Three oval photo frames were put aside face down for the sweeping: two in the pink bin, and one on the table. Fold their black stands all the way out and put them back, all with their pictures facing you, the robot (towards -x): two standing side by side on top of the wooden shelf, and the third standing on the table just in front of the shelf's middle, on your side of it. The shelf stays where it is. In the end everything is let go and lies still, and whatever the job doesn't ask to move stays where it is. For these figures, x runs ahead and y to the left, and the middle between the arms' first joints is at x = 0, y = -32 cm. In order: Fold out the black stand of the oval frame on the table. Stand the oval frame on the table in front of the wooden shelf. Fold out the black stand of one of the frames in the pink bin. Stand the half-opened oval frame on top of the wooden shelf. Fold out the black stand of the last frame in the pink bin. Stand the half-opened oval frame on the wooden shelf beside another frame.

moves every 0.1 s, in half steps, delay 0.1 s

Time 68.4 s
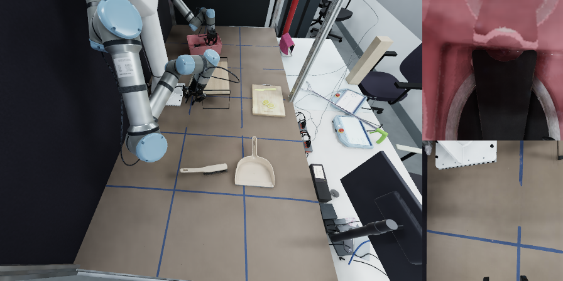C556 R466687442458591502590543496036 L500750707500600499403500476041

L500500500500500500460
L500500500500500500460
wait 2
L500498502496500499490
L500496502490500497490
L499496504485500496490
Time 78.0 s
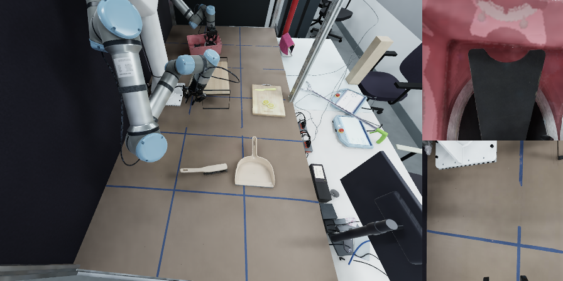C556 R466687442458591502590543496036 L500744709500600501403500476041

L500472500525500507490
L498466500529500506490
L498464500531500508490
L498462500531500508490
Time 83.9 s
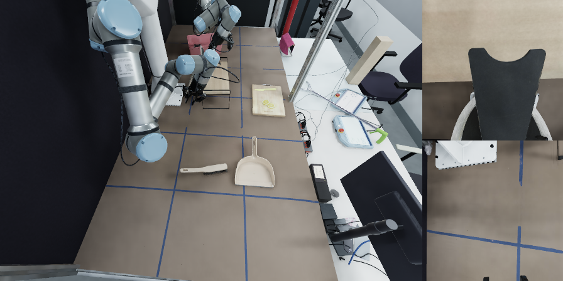C556 R466687442458591502590543496036 L490676541445584503495500400041

L491556406500498518490
L502556429501498522490
L518554453502500526490
L528552472502500530490
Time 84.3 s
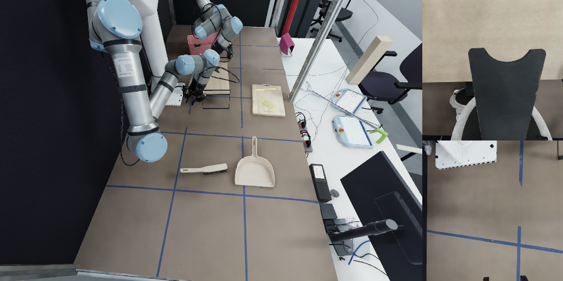C556 R466687442458591502590543496036 L489683529440580503496500400041

L538546485501500534490
L549538491501498536490
L556530494502498540490
L558526496502498542490
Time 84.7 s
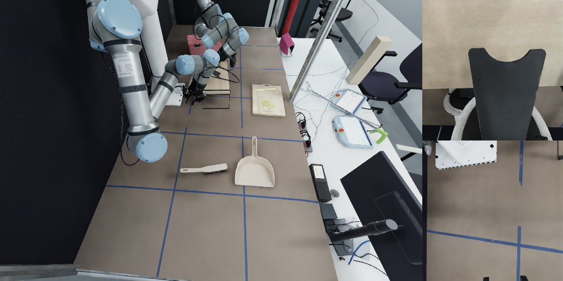C556 R466687442458591502590543496036 L493689526429571504495500400041

L558520496501498538490
L556518498501498534490
L554516499502498526490
L552516499501498520490
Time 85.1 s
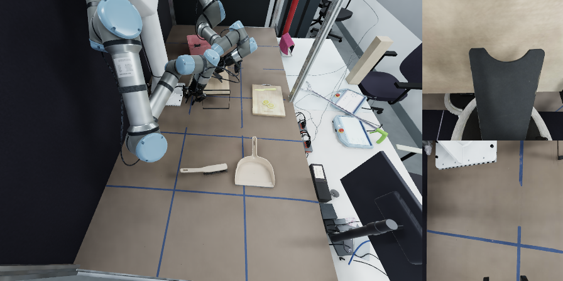C556 R466687442458591502590543496036 L499692526419558504495500400041

L550514499500498512490
L546514500501500508490
L538510501
L530508500
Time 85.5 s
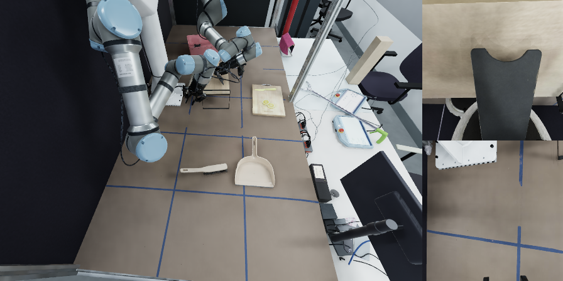C556 R466687442458591502590543496036 L505694525415552504496500400041

L522504501
L514502500
L510500501
L506498501
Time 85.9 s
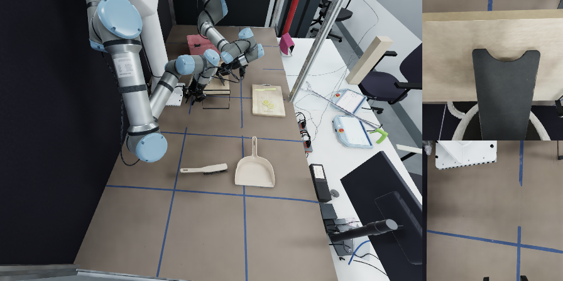C556 R466687442458591502590543496036 L507695525415552504495501400041

L504498501
L504498501
L504498501
hold
hold
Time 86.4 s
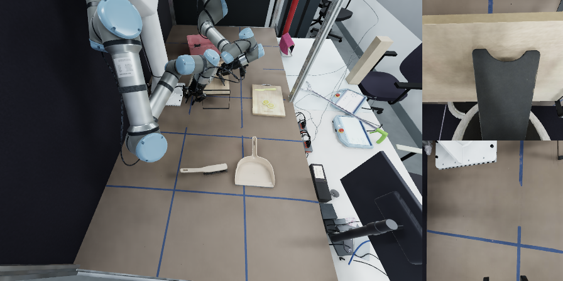C556 R466687442458591502590543496036 L508695526415552504495501400041

hold
hold
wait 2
L498500500500500500523
L498500500500500500523
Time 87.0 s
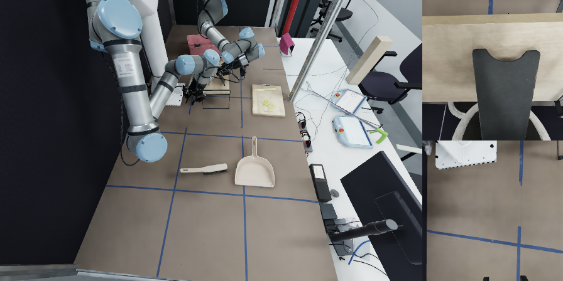C556 R466687442458591502590543496036 L508695526415552504496501400041

L498500500500500500523
L498500500500500500523
L500502500500500500517
hold
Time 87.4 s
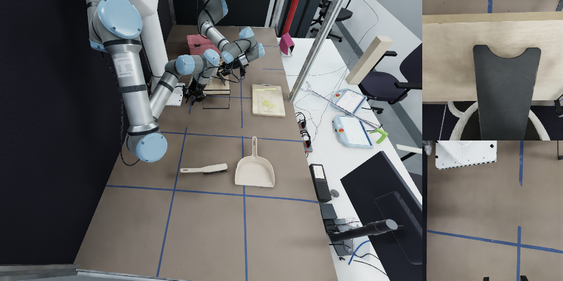C556 R466687442458591502590543496036 L508695525415552504495500400063

hold
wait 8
L504496499
L510492499
L528482498
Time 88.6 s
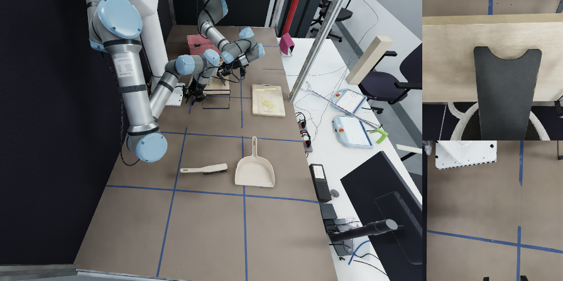C556 R466687442458591502590543496036 L508695526415552504496501400064

L544468496
L564456495
L576448496
L568452495
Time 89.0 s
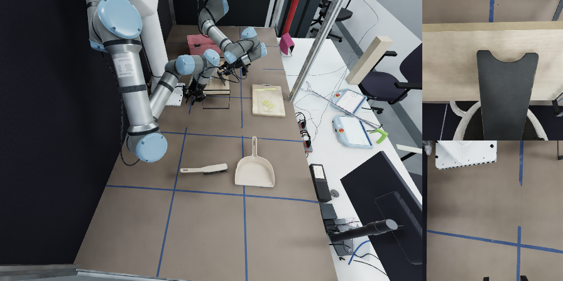C556 R466687442458591502590543496036 L513693526414552504496501400064

L558458496
L540470497
L526478496
L516484498
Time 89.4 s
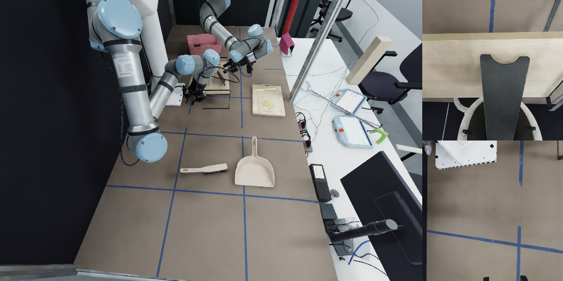C556 R466687442458591502590543496036 L519689525414552504496501400064

L510488497
L506490497
L504492497
L504494497
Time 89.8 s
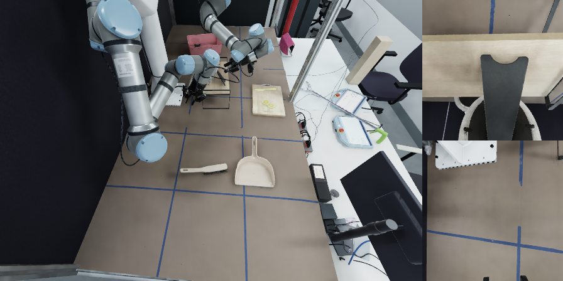C556 R466687442458591502590543496036 L521688525414552504496501400064

L502496498
hold
hold
hold
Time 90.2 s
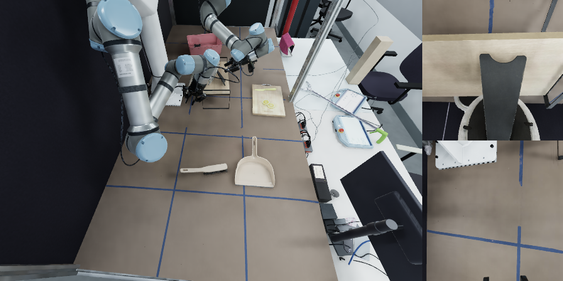C556 R466687442458591502590543496036 L521687525415552504495500400064

hold
L500500514500498498500
L500500528499496494500
L502500570500490488500
L503500609502486484500
L500496647501480476500
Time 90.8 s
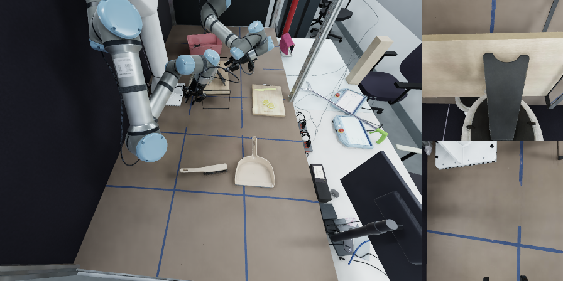C556 R466687442458591502590543496036 L521687528416554503497500400064

L498494676502476471500
L482498690504468467500
L466502694507464465500
L443510688509456462500
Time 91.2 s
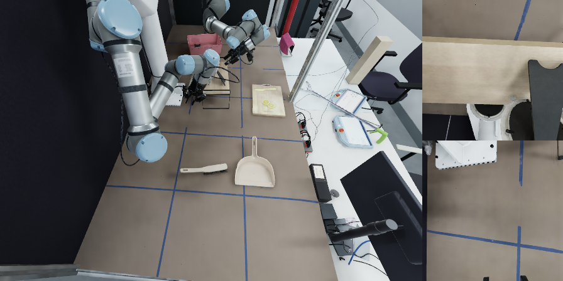C556 R466687442458591502590543496036 L522687546423564496506501400064

L424516680513452462500
L409520674513446462500
L400522667515444462500
L395522664515442462500
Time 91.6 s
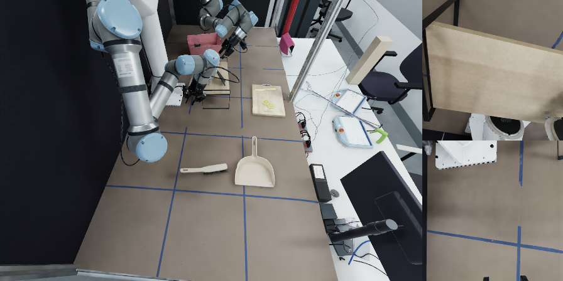C556 R466687442458591502590543496036 L515689568436576486525503403064

L393522664515442460500
L394526666517440461486
L396530670519438461486
L406536679523436464486
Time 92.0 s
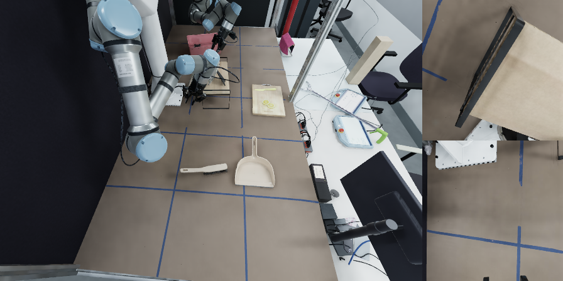C556 R466687442458591502590543496036 L503693588455587479548503412064

L415540687528432468490
L422546697532430471500
L427550702537428475500
L430552708539428474500
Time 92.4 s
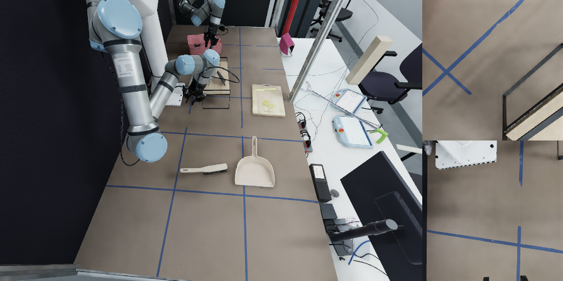C556 R466687442458591502590543496036 L492698611474594479570504429049

L432554709541426476500
L433554713541426476500
L433554713541426476500
L435554715539428478500
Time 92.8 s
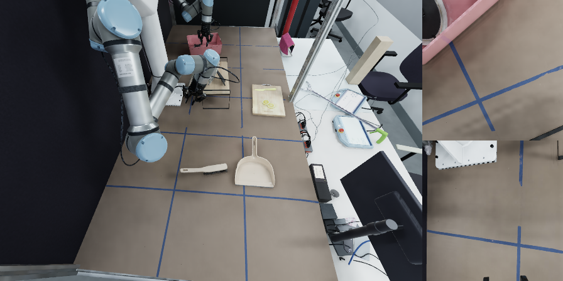C556 R466687442458591502590543496036 L484705636488599490589506455049

L437554713539432478500
L442554712534438483500
L446554709530444486500
L452558705525452490500
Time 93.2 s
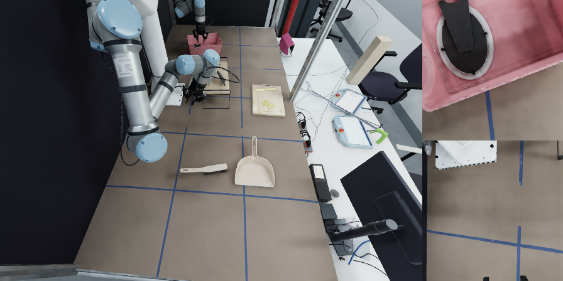C556 R466687442458591502590543496036 L477712661498600504598503483049

L454560696520458495500
L459570673508468497500
L464580650500474498500
L470594619488484500500
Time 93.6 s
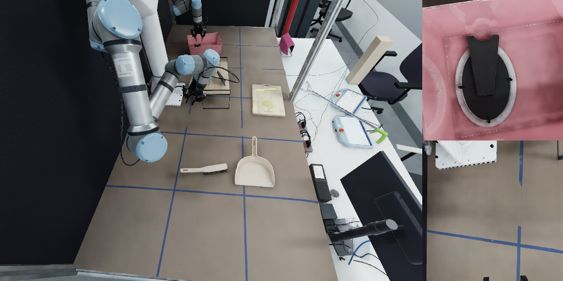C556 R466687442458591502590543496036 L472719684500599511600500501049

L474606592482490499500
L479610568480494501500
L483612549482496500500
L488606528486498500500
